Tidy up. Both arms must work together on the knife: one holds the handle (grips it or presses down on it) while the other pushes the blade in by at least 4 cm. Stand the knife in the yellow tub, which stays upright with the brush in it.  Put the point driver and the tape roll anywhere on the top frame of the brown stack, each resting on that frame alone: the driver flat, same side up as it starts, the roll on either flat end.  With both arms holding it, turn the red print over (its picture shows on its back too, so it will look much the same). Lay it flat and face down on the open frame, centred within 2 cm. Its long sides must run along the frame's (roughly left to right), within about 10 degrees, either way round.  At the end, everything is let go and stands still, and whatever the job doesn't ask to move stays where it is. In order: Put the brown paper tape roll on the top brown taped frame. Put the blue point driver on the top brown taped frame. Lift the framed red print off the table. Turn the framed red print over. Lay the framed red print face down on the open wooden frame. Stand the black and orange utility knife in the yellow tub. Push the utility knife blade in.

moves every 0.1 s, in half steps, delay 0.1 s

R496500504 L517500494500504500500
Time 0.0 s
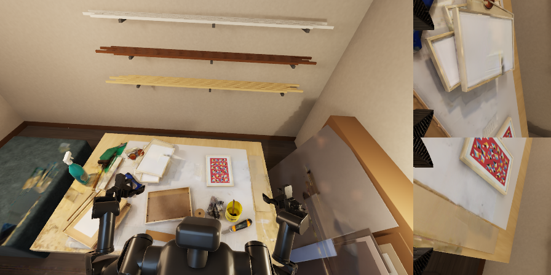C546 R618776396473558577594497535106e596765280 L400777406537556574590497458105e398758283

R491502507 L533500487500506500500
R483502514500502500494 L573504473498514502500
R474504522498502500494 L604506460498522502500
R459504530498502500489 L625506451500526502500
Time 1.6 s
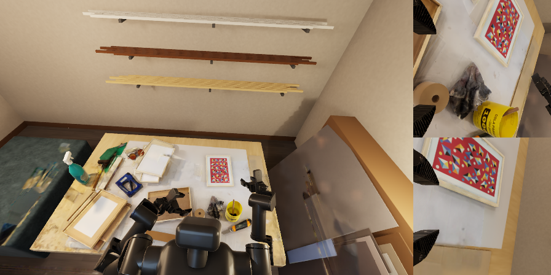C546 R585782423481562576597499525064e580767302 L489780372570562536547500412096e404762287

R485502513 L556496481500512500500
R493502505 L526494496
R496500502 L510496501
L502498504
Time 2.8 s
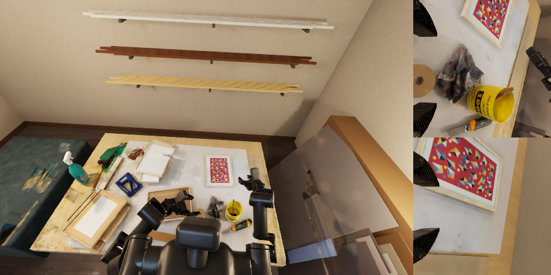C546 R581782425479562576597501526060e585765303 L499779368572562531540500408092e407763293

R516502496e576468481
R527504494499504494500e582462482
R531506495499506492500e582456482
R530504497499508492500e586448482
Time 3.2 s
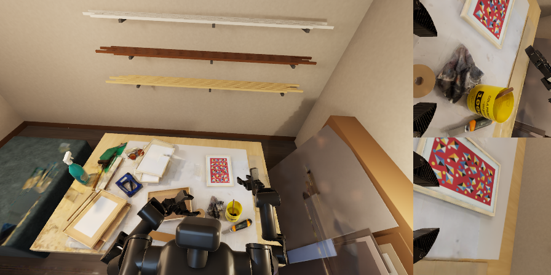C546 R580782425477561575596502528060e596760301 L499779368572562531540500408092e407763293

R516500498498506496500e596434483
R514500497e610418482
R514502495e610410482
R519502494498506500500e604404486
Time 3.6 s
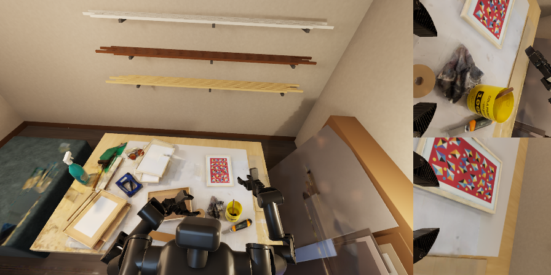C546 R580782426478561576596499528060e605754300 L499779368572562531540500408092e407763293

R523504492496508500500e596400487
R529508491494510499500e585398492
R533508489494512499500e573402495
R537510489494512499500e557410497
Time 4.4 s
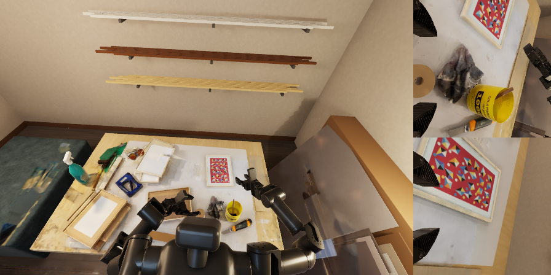C546 R576783425475561575594499533060e625727301 L499779368572562531540500408092e407763293

R554492499498518502500e523410510
R553478509502516502500e519406512
R547476510504514504500e515420509
R555474511504516504500e514434501
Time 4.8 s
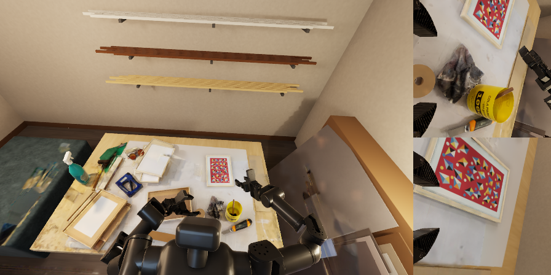C546 R574786424476564573594499533060e627716305 L499779368572562531540500408092e407763293

R563476510504518504500
R563474510504520504500
R559476510503520506500
R555476509503520506500
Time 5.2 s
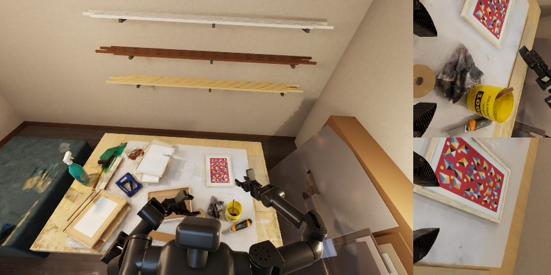C546 R575786424476564573594498533060e627713306 L499779368572562531540500408092e407763293

R555478509503518506500
R555478509503518506500
R555476509503518506500
R538486506502514504500
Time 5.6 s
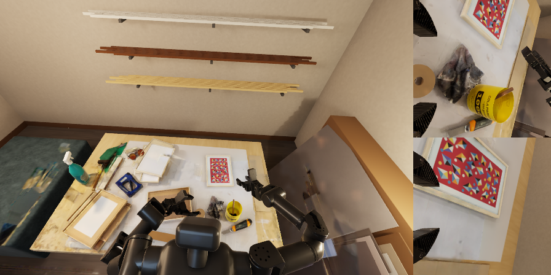C546 R579784424478563574596498529060e628712305 L499779368572562531540500408092e407763293

R522494502502508504500
R510496499
R508498499
hold
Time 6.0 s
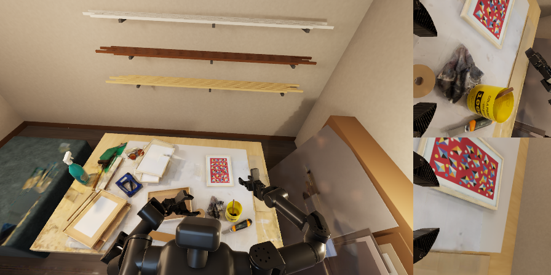C546 R582783425480562576597500526060e629711304 L499779368572562531540500408092e407763293

hold
hold
Le477484510
Le456466520
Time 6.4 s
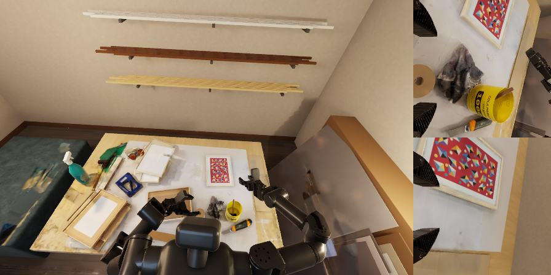C546 R583783425480562576597500525060e629710304 L500779368572562531540500408092e406763293

L491502505e447456525
L493502507e447450527
L491502509e443444529
L487500513e441436531
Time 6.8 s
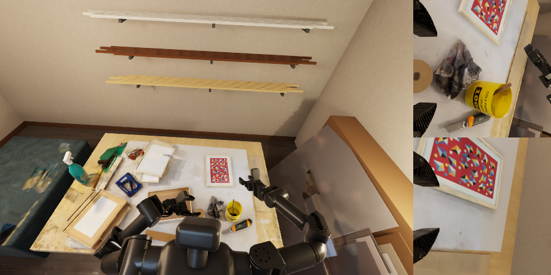C546 R583783425480562576597500525060e629710304 L501779367573561529538499408092e399756297

L487500513502494502500e441428531
L489500509e443424531
L489502507e447420531
L489500507e451416532
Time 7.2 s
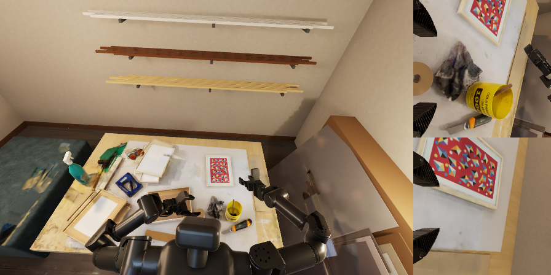C546 R583783425480562576597500525060e629710304 L501779368573561530538501407092e390744303

L487502507498494500500e455412532
L485502507498494500500e459410530
L485504509498494502500e465410531
L485502509498492500500e471408531
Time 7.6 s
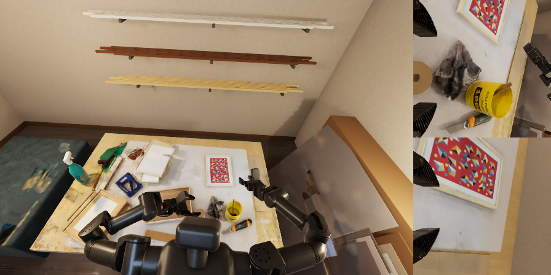C546 R583783425480562576597500525060e629710304 L501779367573561530537501407092e384734308

L483502510498492500500e476426522
L483504508498492500500
L485502509498494500500
L491500505
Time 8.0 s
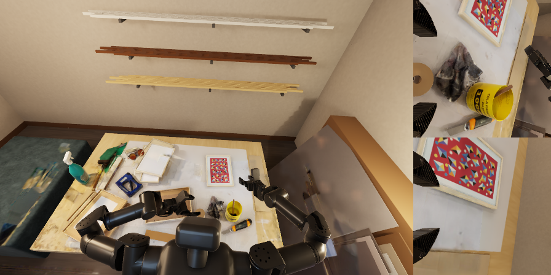C546 R583783425480562576597500525060e629710304 L500779368572562531539500408092e382726311

L494500503
L496504500
L498504498
hold
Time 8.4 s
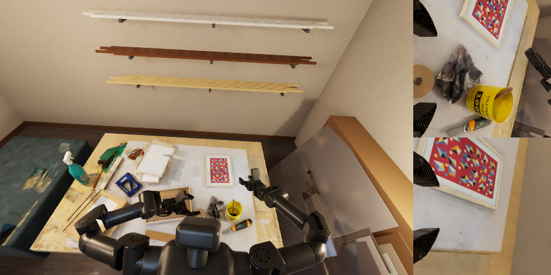C546 R583783425480562576597500525060e629710304 L499779368572562531540500408092e381724311

hold
hold
hold
hold
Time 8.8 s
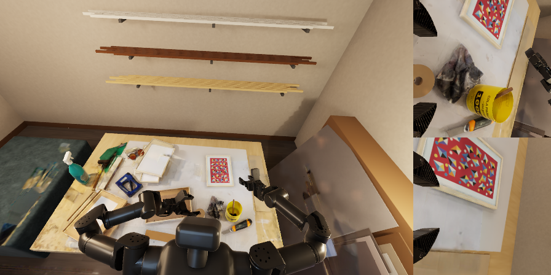C546 R583783425480562576597500525060e629710304 L499779368572562531540500408092e382725313

L502510498497498506500
L504518496495498512500
L515534489488496525500
L519548488482494539500
L529546487482496539500
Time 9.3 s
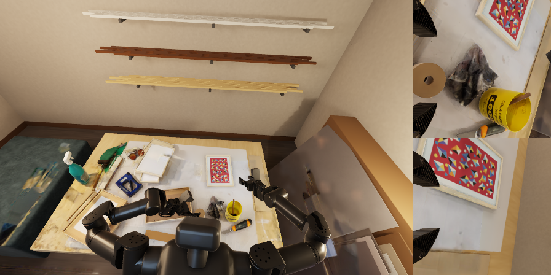C546 R583783425480562576597500525060e629710304 L499786367560575529544499410092e388728320

L527548490482494539500
L521538492485496529500
L514524497490498517500
L504512500495498508500
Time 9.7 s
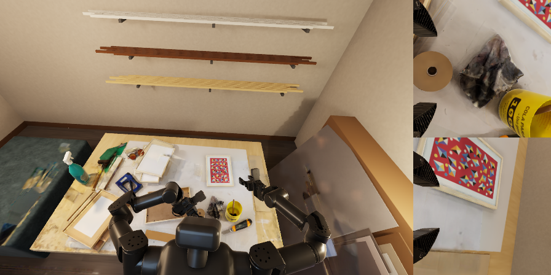C546 R583783425480562576597500525060e629710304 L503795365538590521548500412092e406734336

L504504498e505490509
Le499490506
hold
hold
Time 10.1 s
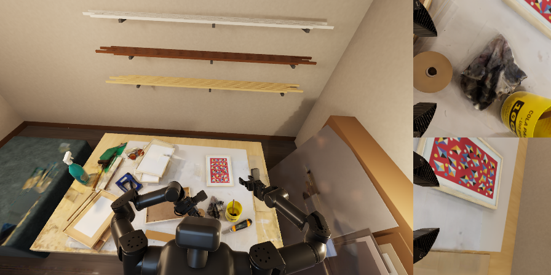C546 R583783425480562576597500525060e629710304 L504796365537591520549500413092e408733338

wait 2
L502508496
L505520494500502502500
L505536490
L503546490
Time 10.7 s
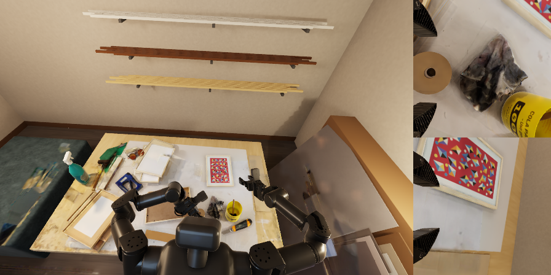C546 R583783425480562576597500525060e629710304 L504798365537591521548501412092e409734337

L501544492
L501536492
L501520492498500500460e496498498
L501510492498500500460e496494502
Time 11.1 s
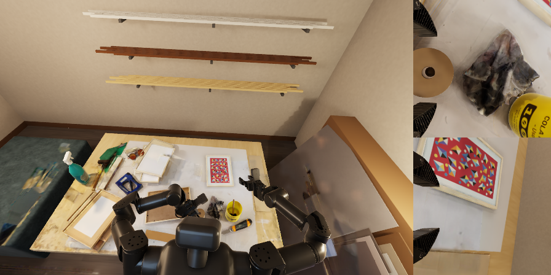C546 R583783425480562576597500525060e629710304 L504804365537591520548500412089e409736336

L498502500500500500460
L500500500500500500460
L500500500500500500460
L500500500500500500460
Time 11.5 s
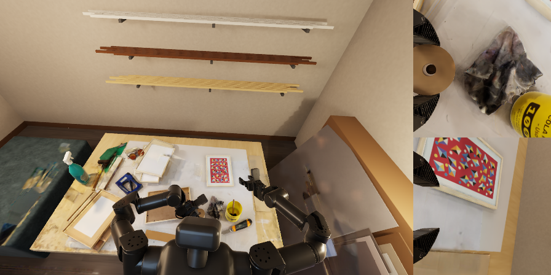C546 R583783425480562576597500525060e629710304 L504805364537591520548500412068e409736336

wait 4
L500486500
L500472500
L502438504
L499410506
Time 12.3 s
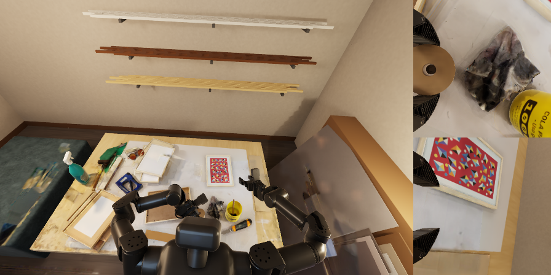C546 R583783425480562576597500525060e629710304 L504801363537591519548499412068e408734337

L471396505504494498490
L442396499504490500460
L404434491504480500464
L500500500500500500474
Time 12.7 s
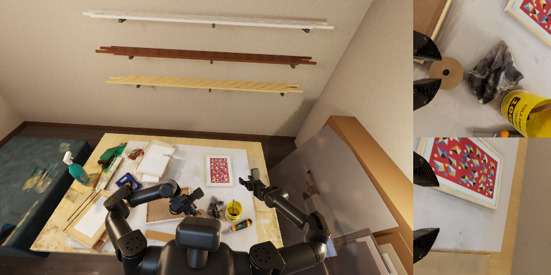C546 R583783425480562576597500525060e629710304 L496782362536591522553500415019e402725338

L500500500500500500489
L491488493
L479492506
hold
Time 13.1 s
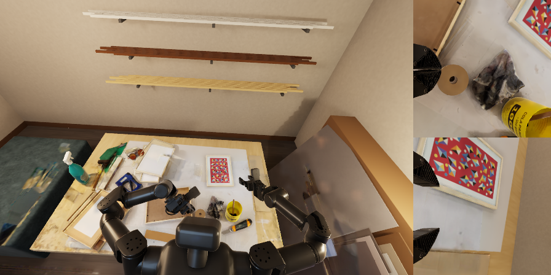C546 R583783425480562576597500525060e629710304 L493781362535591523555500417000e398723335

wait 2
L510514501500502500520
L522528502500504500520
L544556498498508500540
L558578497496512500540
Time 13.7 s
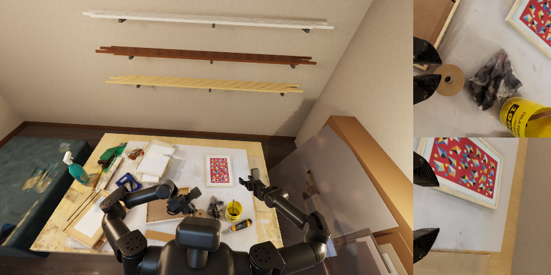C546 R583783425480562576597500525060e629710304 L498785364536590524553502415024e402726336

L547566492494510501540
L531546493496506502540
L514524497498504500539
L505512492498502500527
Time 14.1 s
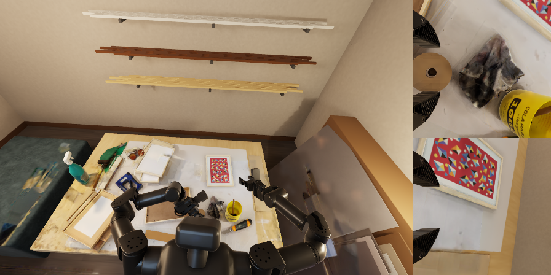C546 R583783425480562576597500525060e629710304 L505794364537590521548501412071e408732339

L500506496498500500514
L500504498
L500504498
L500504498
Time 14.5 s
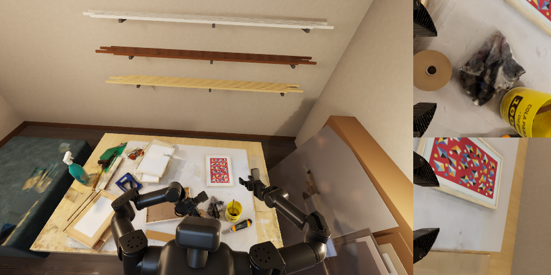C546 R583783425480562576597500525060e629710304 L505795364538590520547500412092e408732338

hold
hold
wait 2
L500510498
L502520498
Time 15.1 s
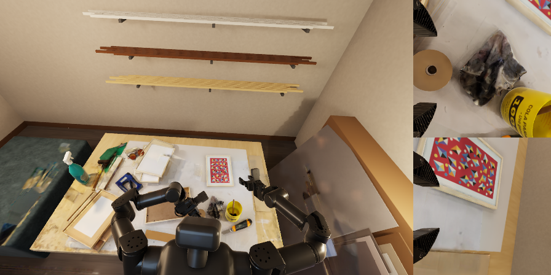C546 R583783425480562576597500525060e629710304 L505796363537591520548500412092e409733338

L502534496
L500542496
L499540494
L500532496
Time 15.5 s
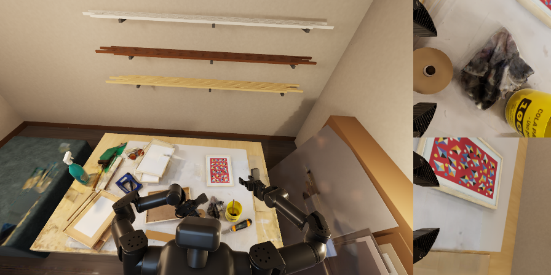C546 R583783425480562576597500525060e629710304 L505802363538590520547500412092e409735337

L500516498500498500460
L500506496500498500460
L500500498500500500460
L500500498500500500460e499492506
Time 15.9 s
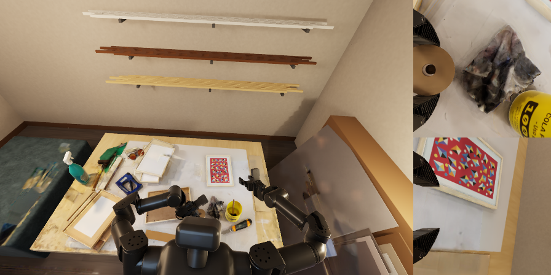C546 R583783425480562576597500525060e629710304 L505805363537590520548500412068e409737336

L500500498500500500460
L498500498500502502460
hold
hold
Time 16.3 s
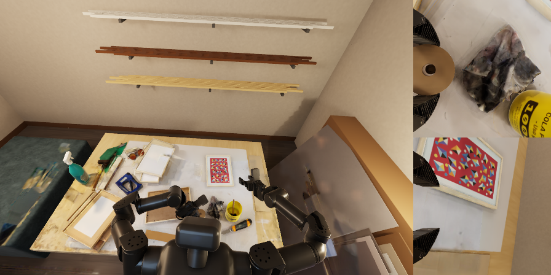C546 R583783425480562576597500525060e629710304 L505805363537591520548500412068e409736336

hold
hold
hold
L500486502
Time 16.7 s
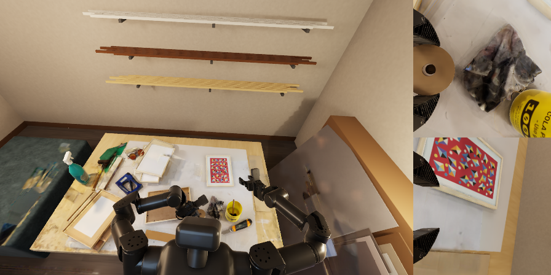C546 R583783425480562576597500525060e629710304 L505805363537591520548500412068e409736336

L500472502
L501436508
L503406510
L473390510504494496490
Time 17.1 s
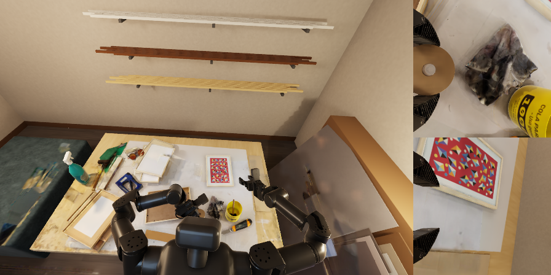C546 R583783425480562576597500525060e629710304 L505798361536591518548498412068e407732337

L441390505506488499490
L404430497506478501490
L383468489504474498490
L367492480502472500490
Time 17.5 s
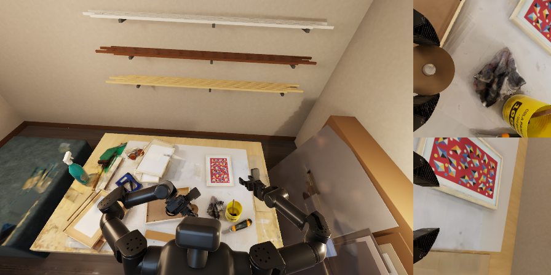C546 R583783425480562576597500525060e629710304 L490781360535591523557499418068e395721332

L370498474502472500490
L370500474500472500490
L368500474500472500490
L366498477502472502490
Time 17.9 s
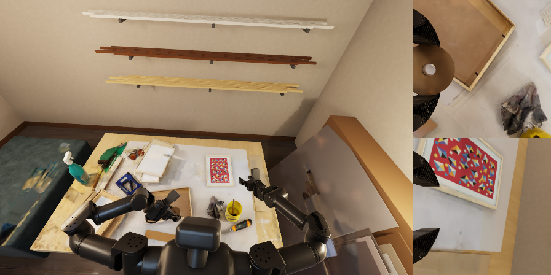C546 R583783425480562576597500525060e629710304 L463780355530591530573499431068e376709306

L366498473502474502490
L366500473500474502490
L364502469498472502490
L366502471500472502490
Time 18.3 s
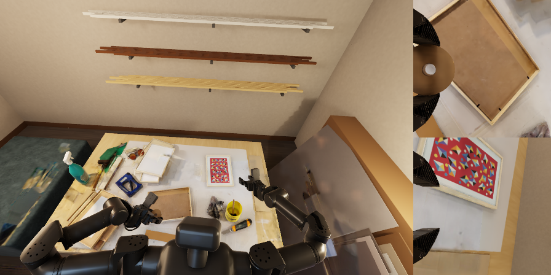C546 R583783425480562576597500525060e629710304 L435780350523591535585499447068e372687277

L366498475502472502490
L365498479502470500490
L361498481502470502490
L363498479500470502490
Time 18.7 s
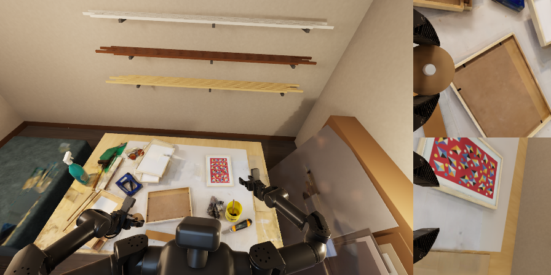C546 R583783425480562576597500525060e629710304 L405781344515591539594499467068e379675256

L363496479502470502490
L361496481502472502490
L361496479502472500490
L359496479502472502490
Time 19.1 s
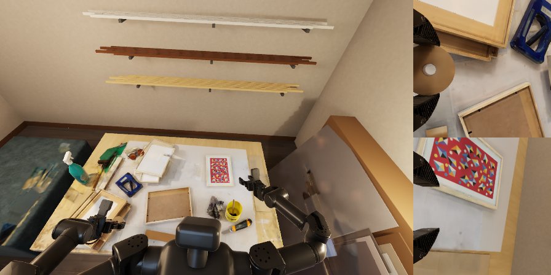C546 R583783425480562576597500525060e629710304 L381781340508591541599499484068e383673249

L359496479502472502490
L361496479502472502490
L363496481502472502490
L389512486502476502490
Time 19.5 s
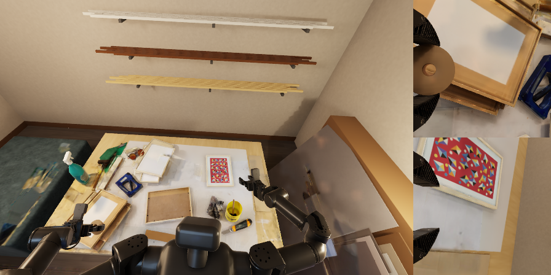C546 R583783425480562576597500525060e629710304 L353781335499591541600499504068e383674248

L409528489502482502490
L452534496500490500490
L478528500
L495514506
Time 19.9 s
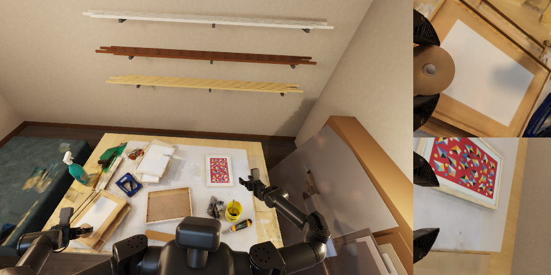C546 R583783425480562576597500525060e629710304 L338786332494591541599499515068e380678252

L495502506
L495496508
L495496508
L495496506
L495496506
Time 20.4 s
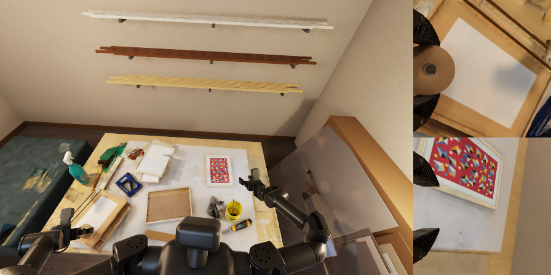C546 R583783425480562576597500525060e629710304 L338788332494591541599499516068e380679252

L498496504
L498496504
hold
hold
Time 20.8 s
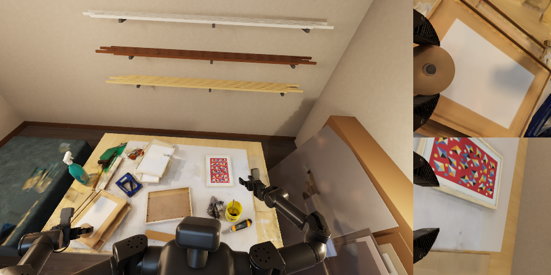C546 R583783425480562576597500525060e629710304 L338788333494591541599500515068e379679252

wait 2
L500506500
L500510500
L502518498
L502524500
L502522498
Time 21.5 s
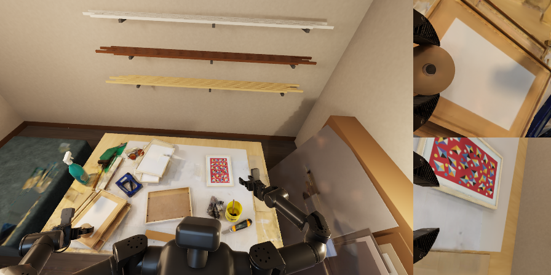C546 R583783425480562576597500525060e629710304 L338790333494591541599500515068e379680253

L500516498
L498508498500500500517
L500504500500500500517
L502502500500500500514
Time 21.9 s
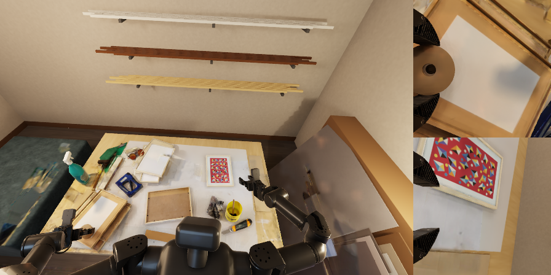C546 R583783425480562576597500525060e629710304 L338792333494591542599500515078e378681253

L502502498500500500506
hold
L504502498
hold
hold
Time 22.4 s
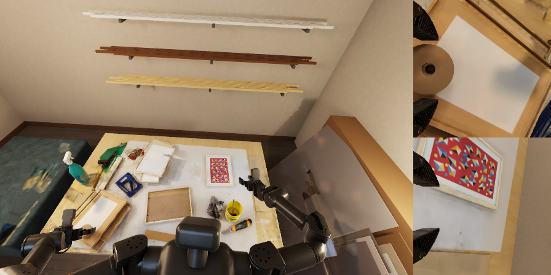C546 R583783425480562576597500525060e629710304 L338792333493591542599500515083e379681253

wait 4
L500486500
L500470500
L504442518502496500500
L513424533502492500500
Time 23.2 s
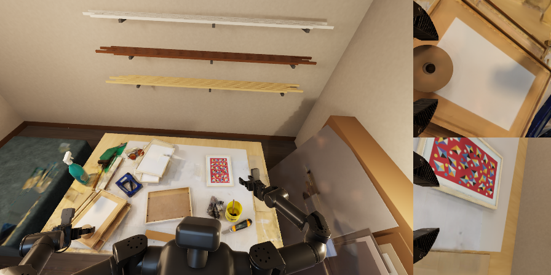C546 R583783425480562576597500525060e629710304 L338788333493591542599500517083e379680253

L525446579506482505493
L536478610506472505493
L556494630508472501489
L550494631510470503492
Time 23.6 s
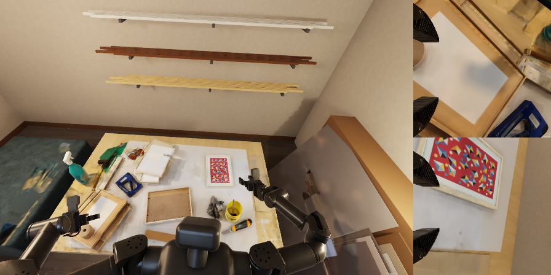C546 R583783425480562576597500525060e629710304 L343780349483589542594502534077e377681257

L550496629510470503490
L550498627508470503493
L548498627508468503490
L548496627510468503493
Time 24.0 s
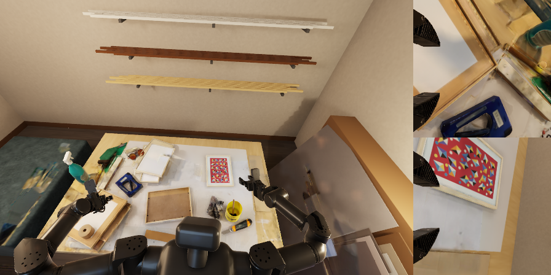C546 R583783425480562576597500525060e629710304 L354780378468586540581503559065e372693277

L548502627510468503490
L546506627510466503492
L540530604508472503491
L534552586506478503494
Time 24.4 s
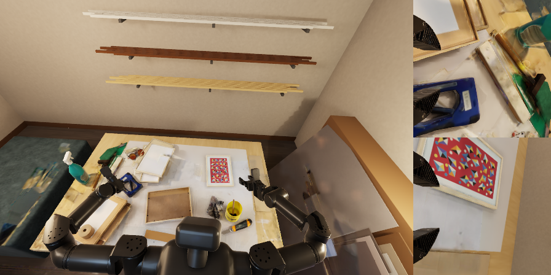C546 R583783425480562576597500525060e629710304 L361781400458583537566501575056e372703296

L516576548502486502500
L510592523
L498576502
L500554496
